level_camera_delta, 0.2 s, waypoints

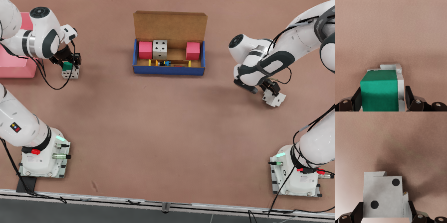R 493 1118 583, 62 75 -23, -45 58 68, 68. L -442 1115 706, 0 100 0, 100 0 -3, 63. Camera 1166, 1 92 39, 100 -2 0

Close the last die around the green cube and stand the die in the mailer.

R500500500500500500460 L560477483501529500459
